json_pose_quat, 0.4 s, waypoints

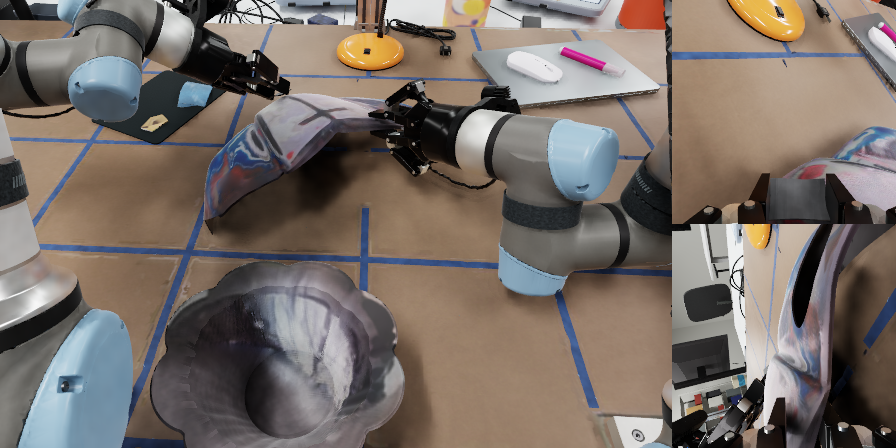R 507 -15 87, 67 65 -34, -33 -15 -93, 22. L 622 158 68, 37 -70 -62, -45 -71 54, 39. Camera -68 11 481, 68 5 -73, 6 -100 -1
{"right": {"position": [0.507, -0.015, 0.087], "rotation": [0.540, -0.734, 0.365, -0.190], "gripper": 0.022}, "left": {"position": [0.622, 0.158, 0.068], "rotation": [0.347, 0.887, -0.149, 0.265], "gripper": 0.039}}

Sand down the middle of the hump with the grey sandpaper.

{"right": {"gripper": 0.000}, "left": {"position": [0.611, 0.148, 0.075], "rotation": [0.355, 0.887, -0.140, 0.260], "gripper": 0.000}}
